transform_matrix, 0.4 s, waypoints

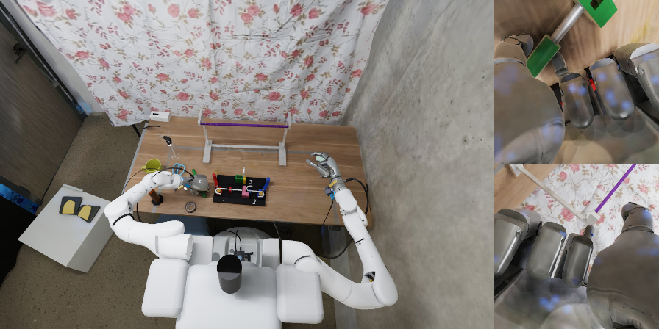R 488 -317 348, 42 86 -28, -82 49 30, 42, tips -65 -135 237, -61 -187 238, -29 -143 139, -8 -144 135, 11 -149 126. L 436 244 11, 20 11 -97, 51 -86 1, 25, tips -64 149 220, -62 184 221, -33 154 124, -12 156 120, 8 162 113. Camera -193 -43 1420, 51 2 -86, 5 -100 0
right matrix: -0.396 -0.818 0.416 0.488 -0.107 0.492 0.864 -0.317 -0.912 0.298 -0.282 0.348; gripper: 0.042; thumb: -0.065 -0.135 0.237; index: -0.061 -0.187 0.238; middle: -0.029 -0.143 0.139; ring: -0.008 -0.144 0.135; little: 0.011 -0.149 0.126
left matrix: 0.835 0.512 0.204 0.436 0.499 -0.859 0.114 0.244 0.233 0.007 -0.972 0.011; gripper: 0.025; thumb: -0.064 0.149 0.220; index: -0.062 0.184 0.221; middle: -0.033 0.154 0.124; ring: -0.012 0.156 0.120; little: 0.008 0.162 0.113

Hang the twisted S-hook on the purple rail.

right matrix: -0.396 -0.818 0.417 0.488 -0.107 0.493 0.864 -0.317 -0.912 0.298 -0.283 0.348; gripper: 0.045; ring: -0.008 -0.144 0.134
left matrix: 0.836 0.503 0.218 0.430 0.488 -0.864 0.122 0.233 0.250 0.004 -0.968 0.059; gripper: 0.042; thumb: -0.067 0.143 0.221; index: -0.066 0.192 0.223
